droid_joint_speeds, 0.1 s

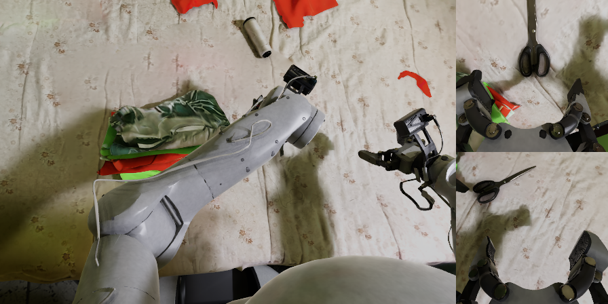R joints -105 -63 109 -117 -55 -31 51, 384 -312 153, 66 35 -66, 47 -88 1, 120. L joints 41 -90 -29 -73 56 21 -69, 446 -80 102, 32 -23 -92, -58 -81 0, 121. Camera 148 198 854, 28 -19 -94, -6 -98 18

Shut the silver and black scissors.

[0.00, 0.00, 0.00, 0.00, 0.00, 0.00, 0.00, 0.01, 0.02, -0.11, 0.02, 0.22, 0.03, 0.06, 0.11, 0.00]
